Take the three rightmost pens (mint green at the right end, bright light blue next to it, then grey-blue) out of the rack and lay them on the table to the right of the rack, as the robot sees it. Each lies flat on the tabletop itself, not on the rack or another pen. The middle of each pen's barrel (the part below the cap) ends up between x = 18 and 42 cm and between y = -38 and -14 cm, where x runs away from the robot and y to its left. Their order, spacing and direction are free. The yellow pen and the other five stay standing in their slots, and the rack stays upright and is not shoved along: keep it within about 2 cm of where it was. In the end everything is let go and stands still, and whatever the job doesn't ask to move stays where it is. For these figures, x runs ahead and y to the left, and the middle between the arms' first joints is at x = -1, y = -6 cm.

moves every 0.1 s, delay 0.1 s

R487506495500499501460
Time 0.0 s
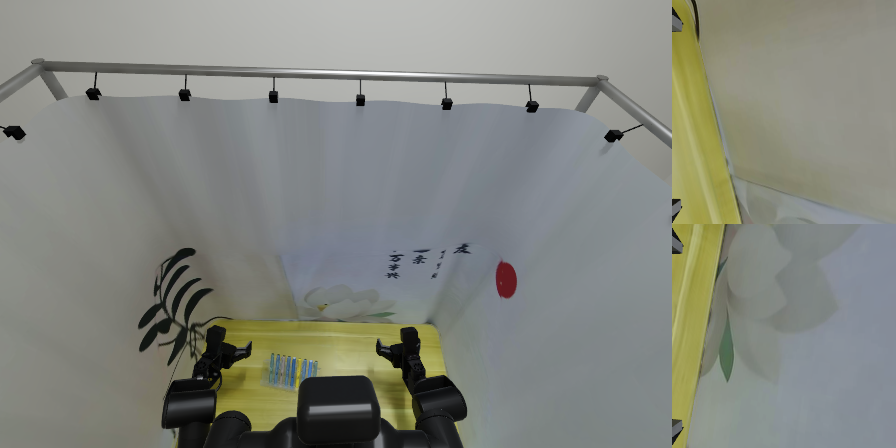C548 R554765362486556581599501517107e572762247 L419768361521557580597500475107e418758242

R475513489500497503460
R468519484499494506460
R469520483499493507460e518484474
R480515488499495505464e521487485
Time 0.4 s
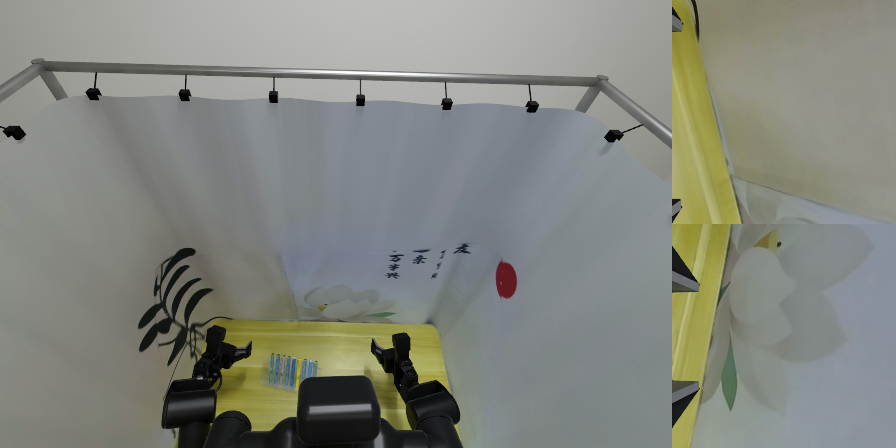C548 R544769359478553582597507522061e573759240 L419768361521557580597500475107e418758242

R482516488499495504476
R474515487500494506490
R480515487498495505500
R480514488499495505500e516491494
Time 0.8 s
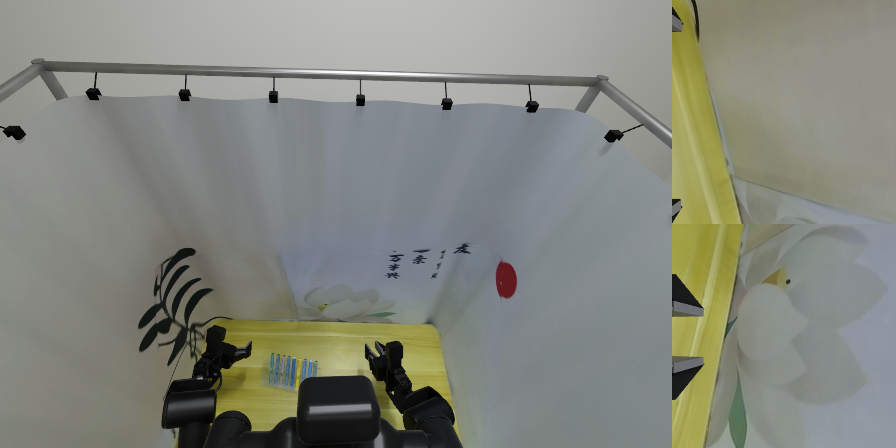C548 R535774354468551580595514529031e579754233 L419768361521557580597500475107e418758242

R473514487500493507500e519489495
R480515487499494504500
R480514488499495505500
R473515487500493507500
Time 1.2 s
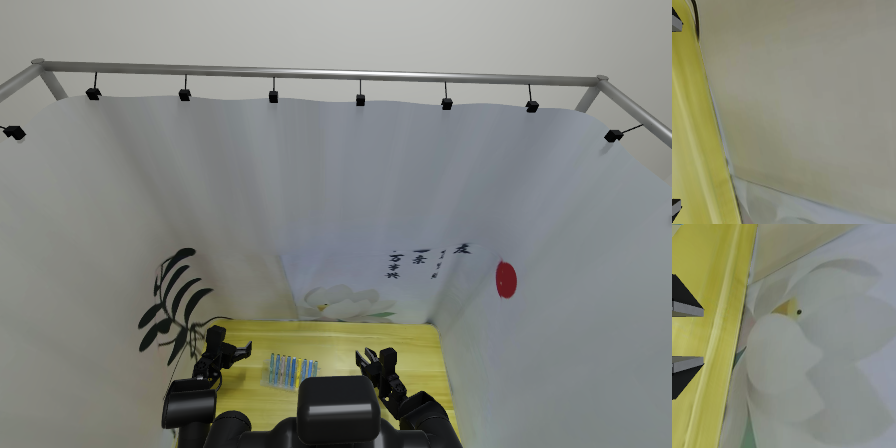C548 R526779350457548577590522537031e583751231 L419768361521557580597500475107e418758242

R471518485499492508500
R474517486499492508500
R477515488500492508500e506499503
R479514489500492508500e506500504
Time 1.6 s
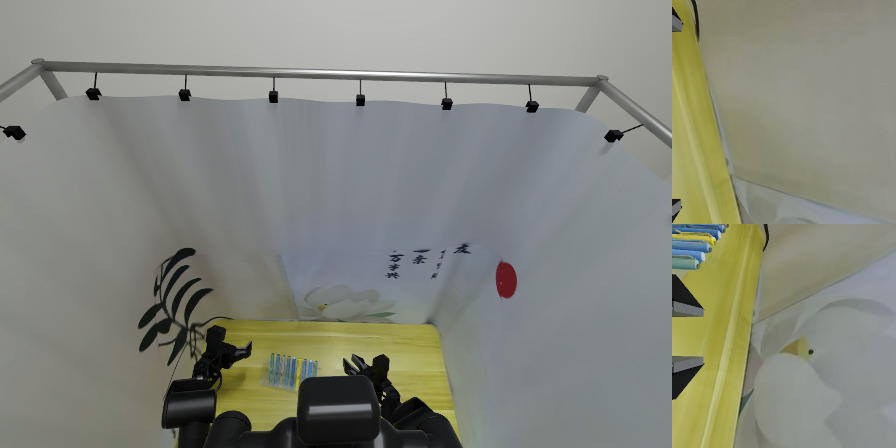C548 R515784346444541572582532547031e584751231 L419768361521557580597500475107e418758242

R480512491500492508500
R482511492500492508500
R484510493500492508500
R485509495500493508500
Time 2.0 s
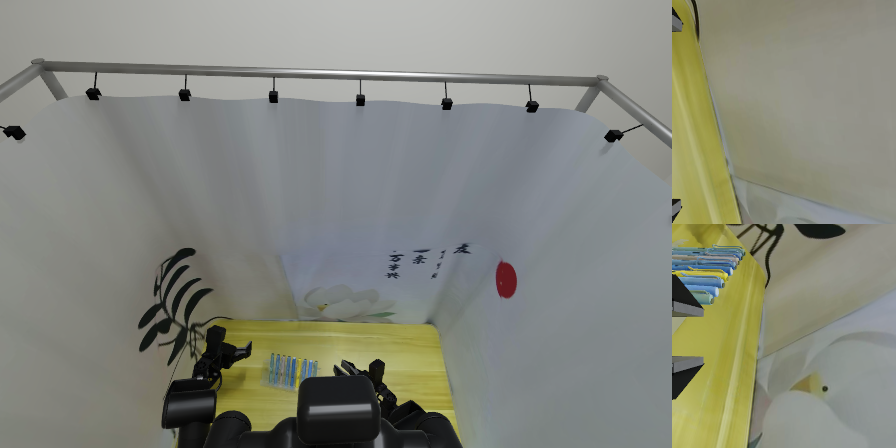C548 R507788342431533564572541556031e585752233 L419768361521557580597500475107e418758242

R486508496501493508500
R488507497501493508500
R493505499500496505500
R494504500500496504500
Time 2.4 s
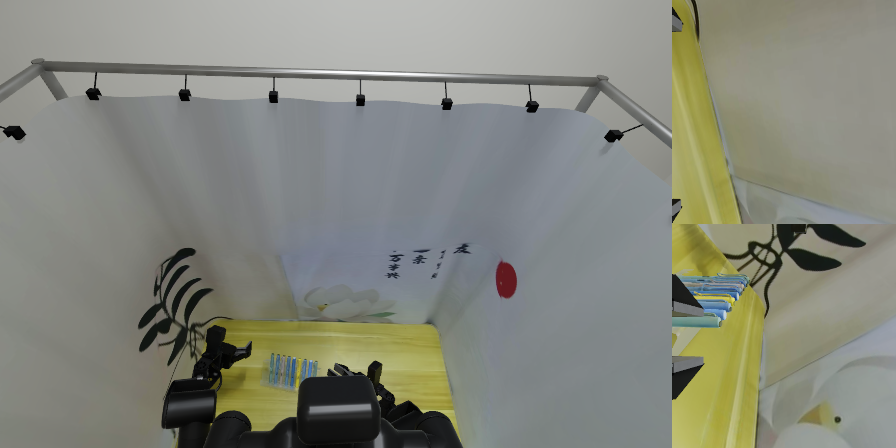C548 R502791340422524557561548563031e584754236 L419768361521557580597500475107e418758242

R493503499500495505500
R494504500500496505500
R495502500500498503500
R495502501500498502500
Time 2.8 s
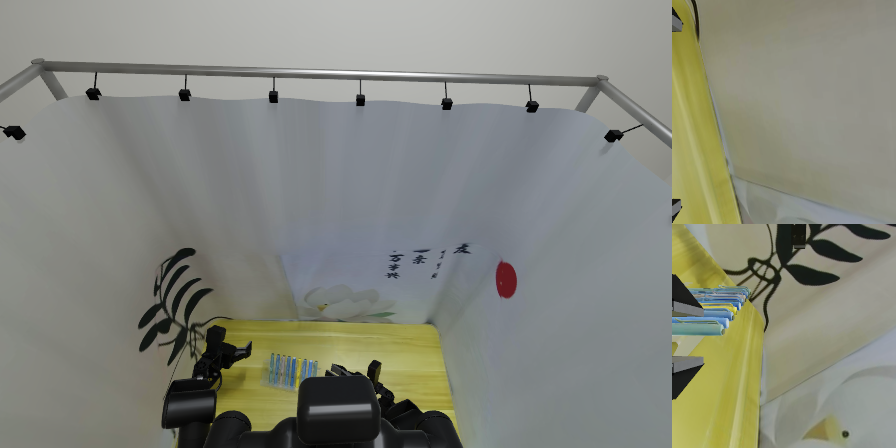C548 R499793340417519552554551567031e584755239 L419768361521557580597500475107e418758242

R494502501501498502500
R494503502501498503500
R496502501
hold
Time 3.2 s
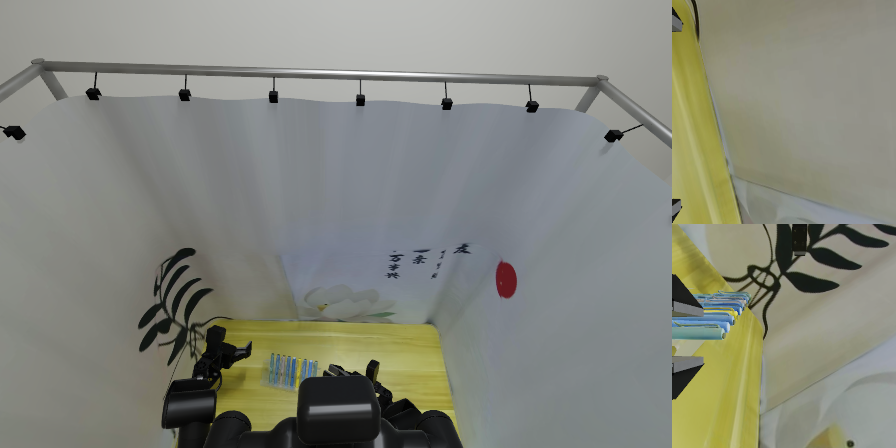C548 R497794340415516550550552569031e582757240 L419768361521557580597500475107e418758242

hold
hold
R488502504
R477505509
R476504510
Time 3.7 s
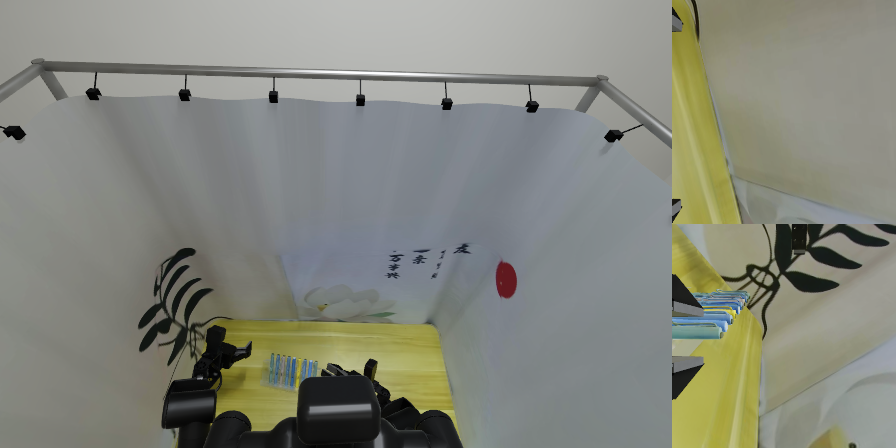C548 R494794341415515550550553569031e581758242 L419768361521557580597500475107e418758242

R481503509
R486503507e500505514
R489502506e504503514
R495502502500499499470
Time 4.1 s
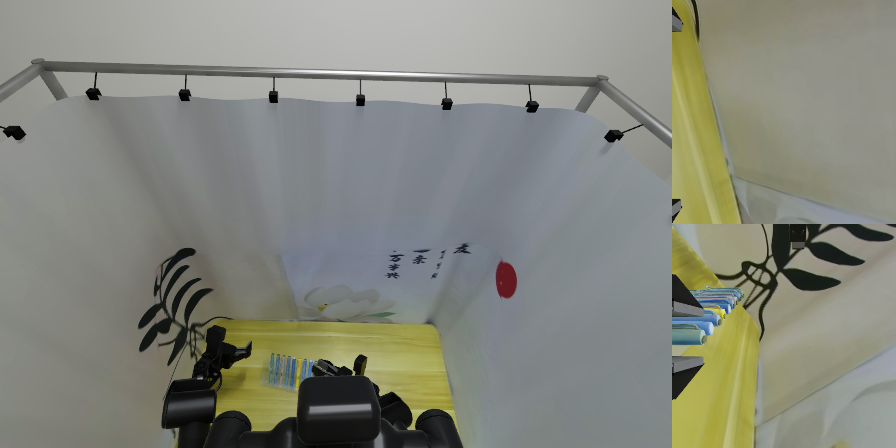C548 R487795345415515550550553568031e577761247 L419768361521557580597500475107e418758242

R499500500499500499470
R501501500499500499482
R501500499500500500488
R501501499500500500488
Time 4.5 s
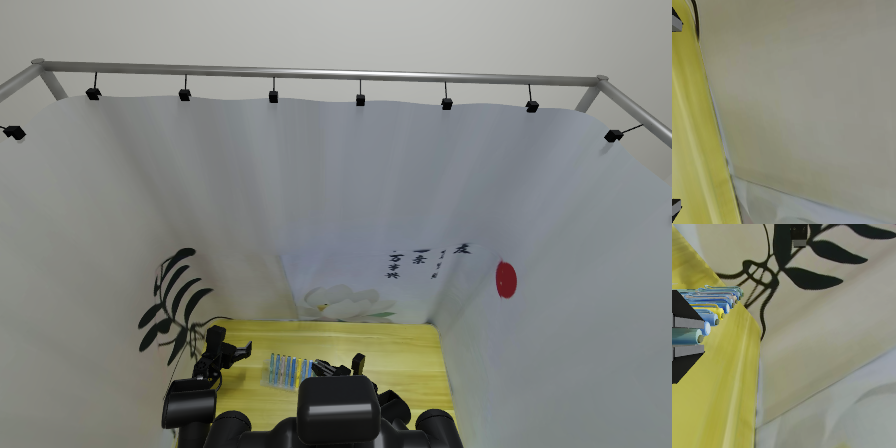C548 R486795345415516550550553568013e577761248 L419768361521557580597500475107e418758242

R501501499500500500488
R501498502
R501494505
R502487509
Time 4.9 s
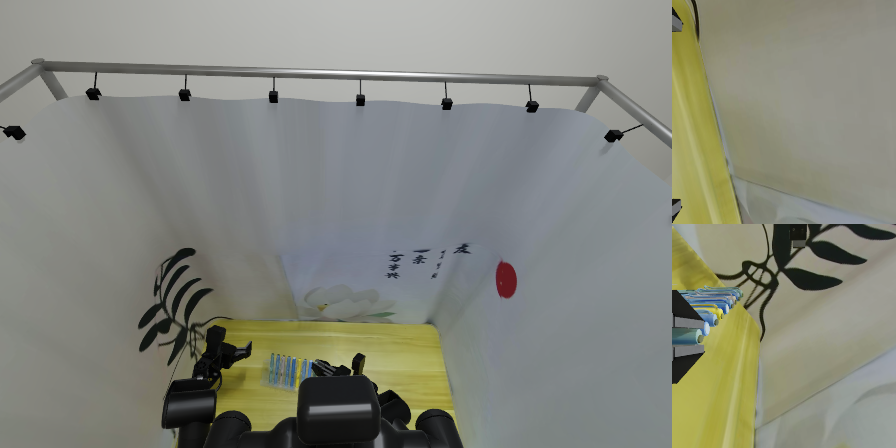C548 R486795346415516550550553568013e578761249 L419768361521557580597500475107e418758242

R503483512
R502482509e511499510
R501482505e512498507
R500490500
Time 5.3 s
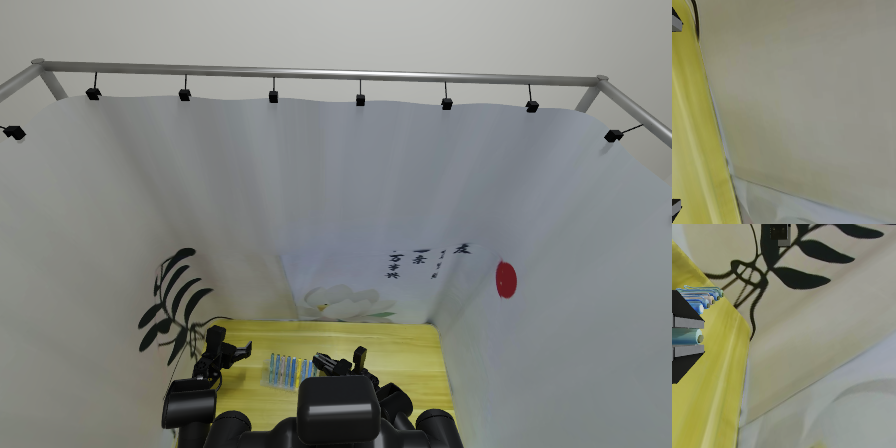C548 R487789349415516551550554568013e580761251 L419768361521557580597500475107e418758242

R500496499
hold
hold
R511499498498501498490
R522498496496502497490
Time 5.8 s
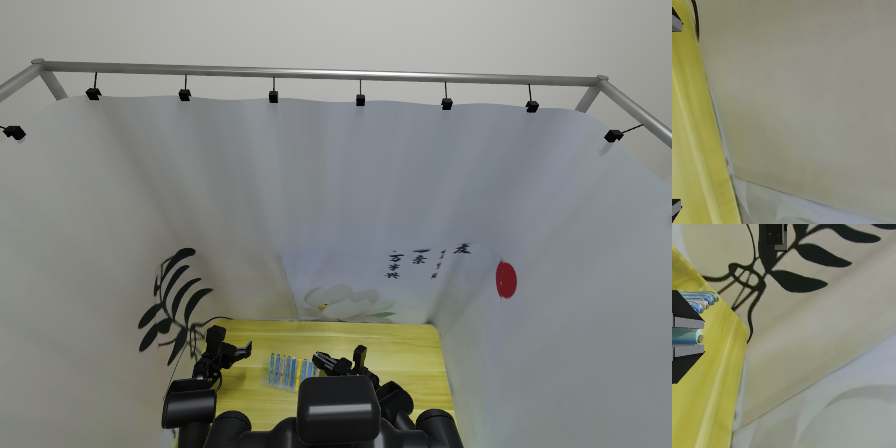C548 R487787349415516550550553568013e582761251 L419768361521557580597500475107e418758242

R532499497493504495490
R536501498489505493490
R524499500493504495490
R524500502494504495490
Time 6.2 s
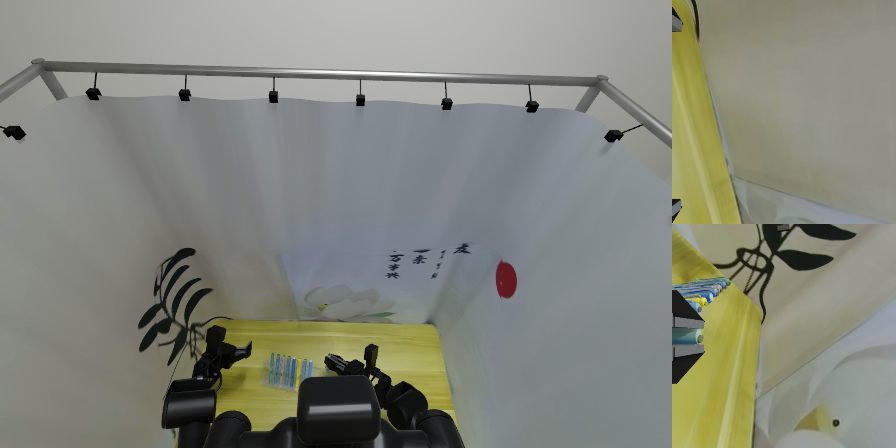C548 R499787348419528552558557558013e588757248 L419768361521557580597500475107e418758242

R531505502490505494490
R525503504494504495490
R524504505494504495490
R531508505490505493490
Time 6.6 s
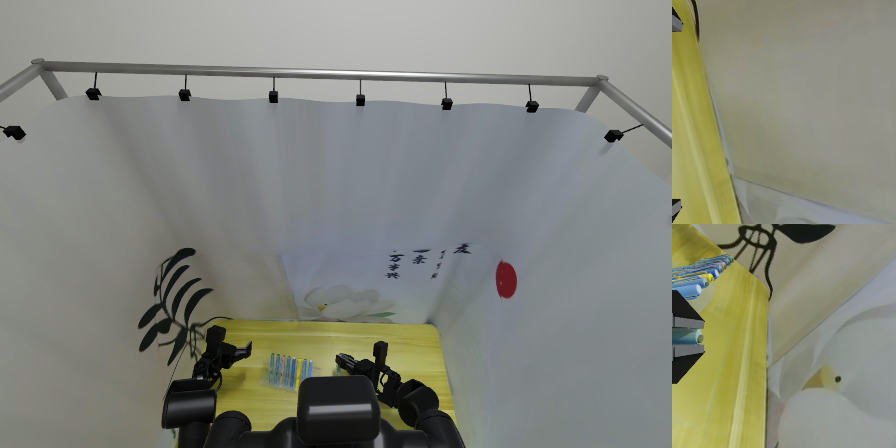C548 R509788349425539553565559548013e591755247 L419768361521557580597500475107e418758242

R525505507494504495490
R524505509495504495490
R529510508490505493490
R523507509494504495490e497504507
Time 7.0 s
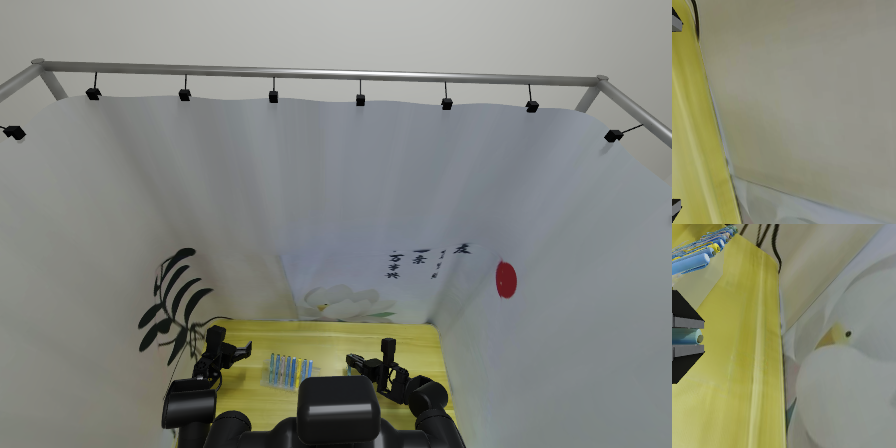C548 R519792350432552552572559536013e593755249 L419768361521557580597500475107e418758242

R523507511494504495490e494506508
R528513510490505494490
R523507512495504496490
R521509511494505495490
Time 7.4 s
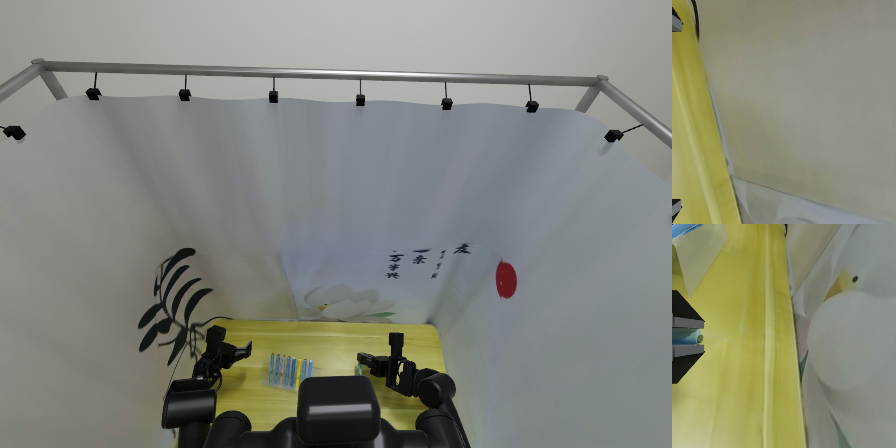C548 R529796353439562549578557525013e592757253 L419768361521557580597500475107e418758242

R525515509489506493490
R527515513489507493490
R524515514489507493490
R520514512488506493490
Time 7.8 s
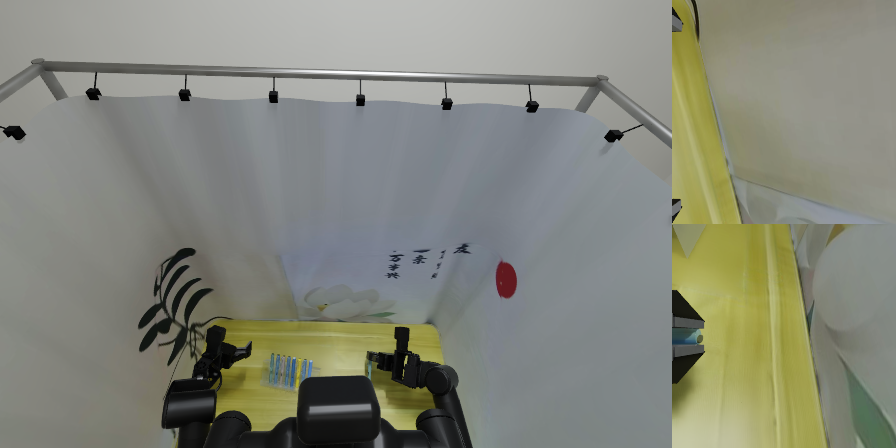C548 R539802356450575543585551509013e590759260 L419768361521557580597500475107e418758242

R518513512489506493490e504500527
R516513511489507493490e509497524
R515516507488506492490
R511514506488506493490
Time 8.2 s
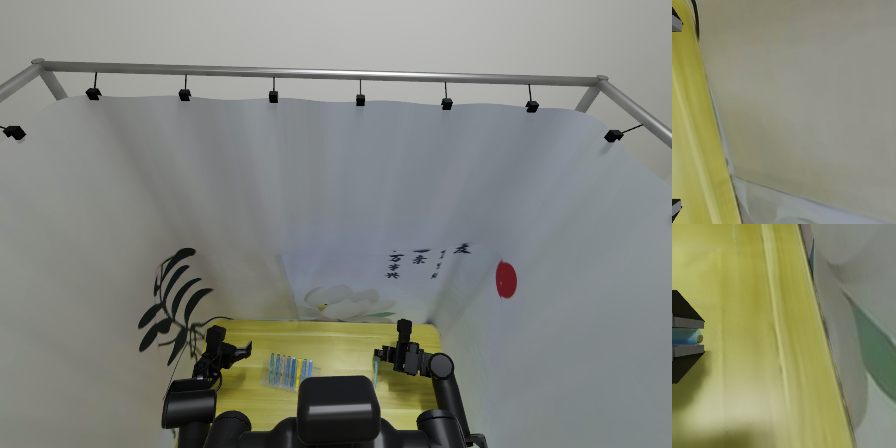C548 R546808360463587532590542492013e590760271 L419768361521557580597500475107e418758242

R510512506488506493490
R507512506492504495490e502497518
R506511506495503497490e504496512
R505507502497502498490
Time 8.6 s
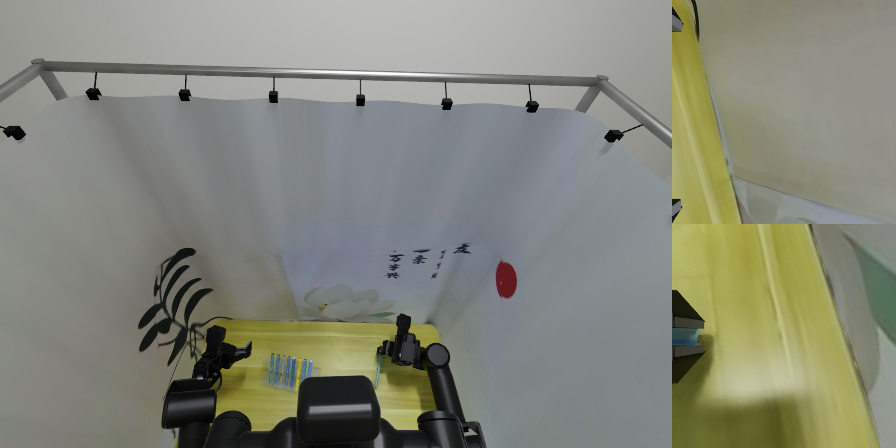C548 R550813362472594522593532480013e590760278 L419768361521557580597500475107e418758242

R503506502
R504507502
R504506502
R504505502
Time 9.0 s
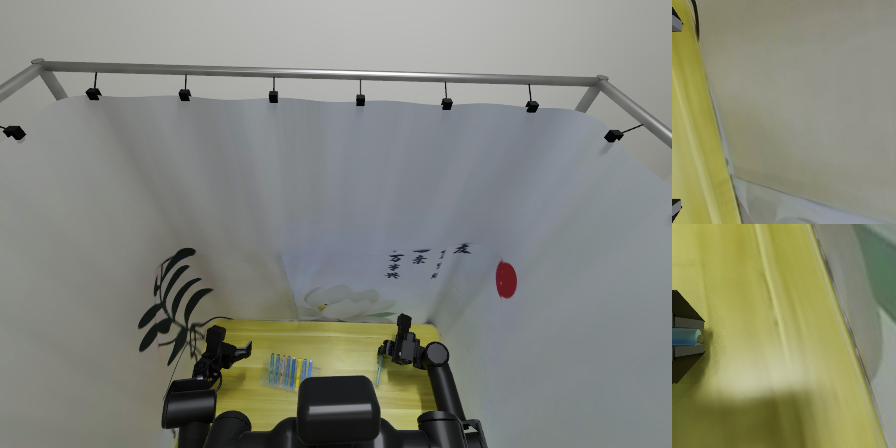C548 R551816363473594521592531478013e590759280 L419768361521557580597500475107e418758242

R503506502
R503507501
R501503501500499499514
R499500501500499499509
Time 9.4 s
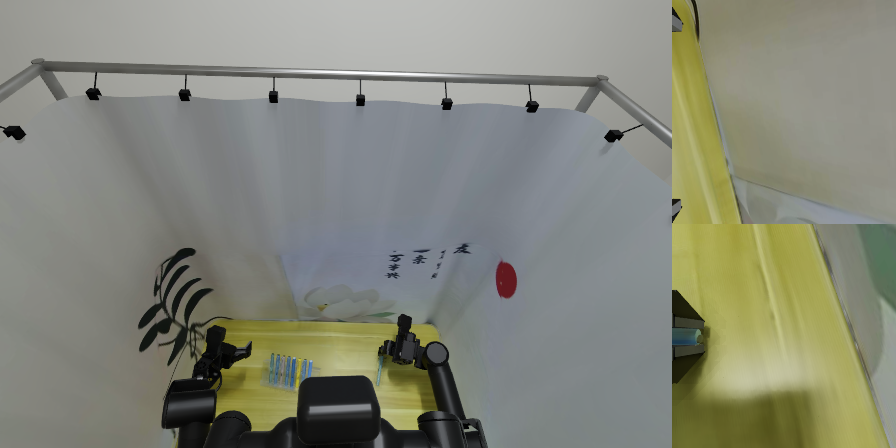C548 R552818363473594521593531478013e590759280 L419768361521557580597500475107e418758242

R499499501500500500507
hold
hold
hold
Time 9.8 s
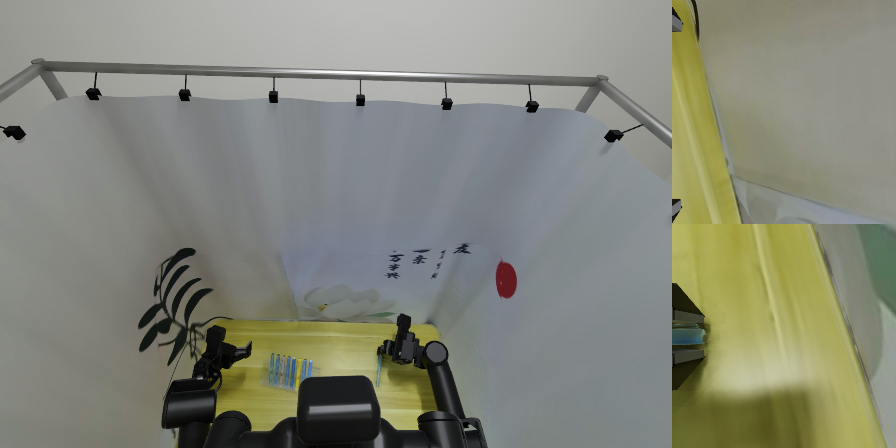C548 R552818363473594520593531479021e590759280 L419768361521557580597500475107e418758242

R497490495502499501510
R495480491504498502510
R487477487507496504506
R480478484510495506500
R474482482511494507500
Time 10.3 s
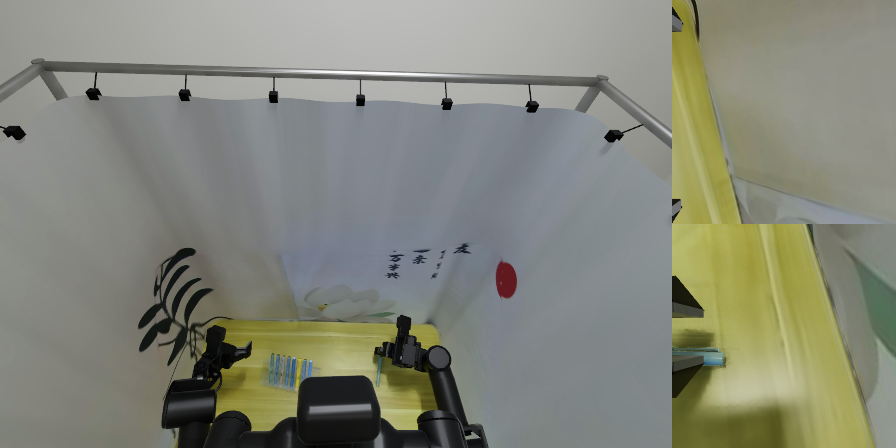C548 R547810360468591527592537485029e591759274 L419768361521557580597500475107e418758242

R472485481511494506500
R483492488506497503500
R482492488506497504500
R475489488510496506500e499498475
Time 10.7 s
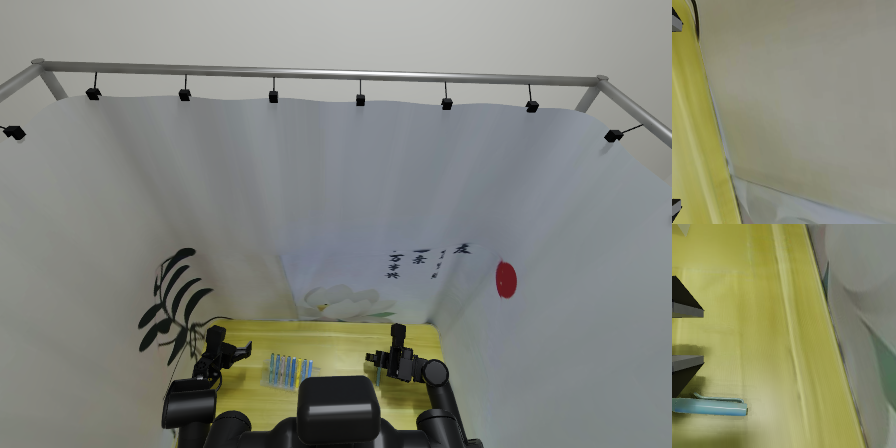C548 R538805355459584536589545497029e589760264 L419768361521557580597500475107e418758242

R481493488506497504500e501497482
R481494486506496504500
R474491487510495505500
R480495487506496503500
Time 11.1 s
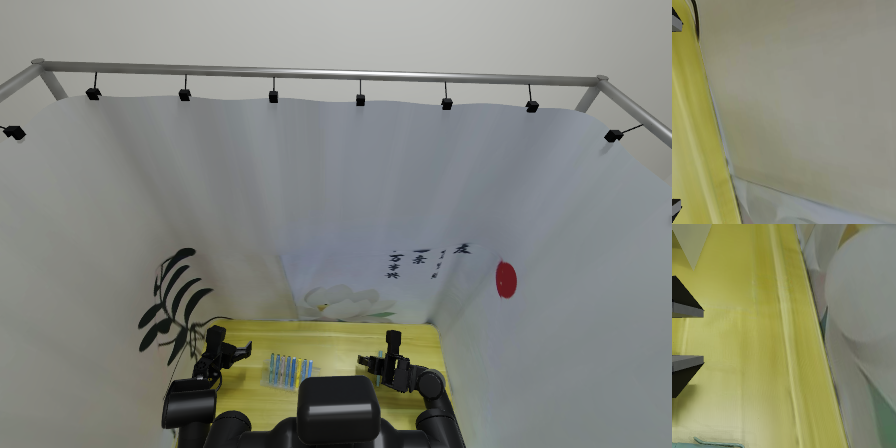C548 R529801351451575544586551507029e588759256 L419768361521557580597500475107e418758242

R479494487506496504500
R473491488509495506500
R468493482510494507500
R471494484511494507500
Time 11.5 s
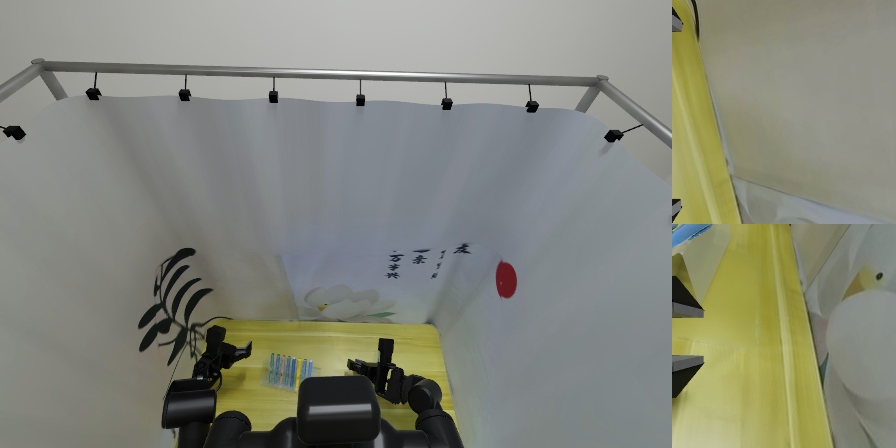C548 R519797347443565550581556519029e588757249 L419768361521557580597500475107e418758242

R473496484510493507500
R475496486510493507500
R478498487510494506500
R480500488510494506500
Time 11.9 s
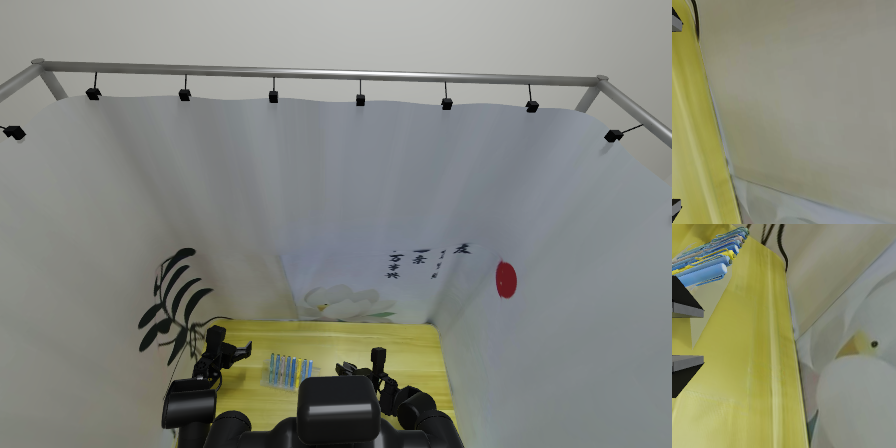C548 R508794343432549554572559536029e589755243 L419768361521557580597500475107e418758242

R481500489510494507500
R482501490510494506500e495500494
R484502491509494506500
R486500494509495507500
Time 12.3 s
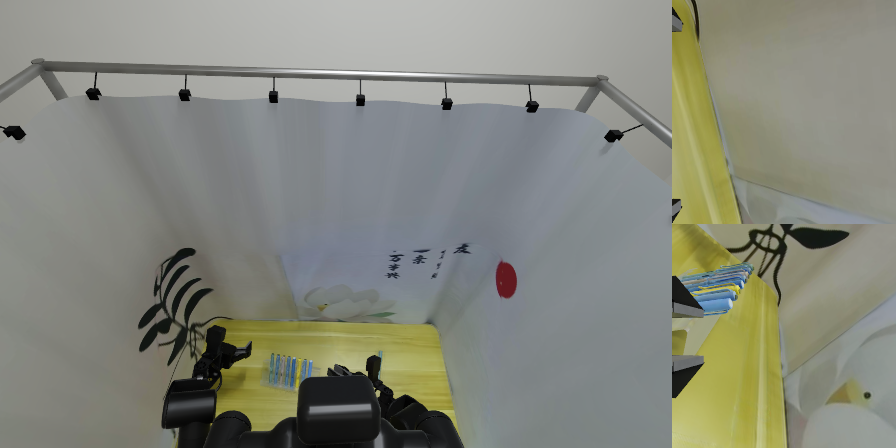C548 R501793340423533555563558552029e589754241 L419768361521557580597500475107e418758242

R492502497506497504500
R493502498505497503500
R492500498506497504500
R492501498506497504500
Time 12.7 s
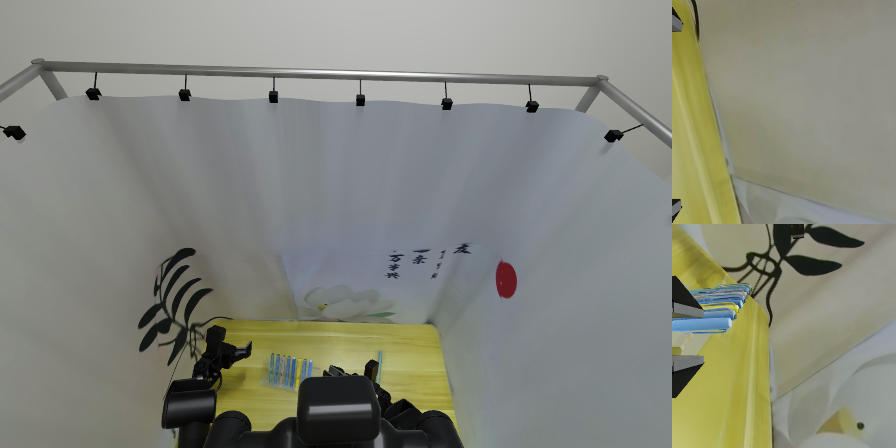C548 R497793339419522554556556561029e587755241 L419768361521557580597500475107e418758242

R495501499504498502500
R495502500503498501500
R493501500503498502500
R493502500503499502500
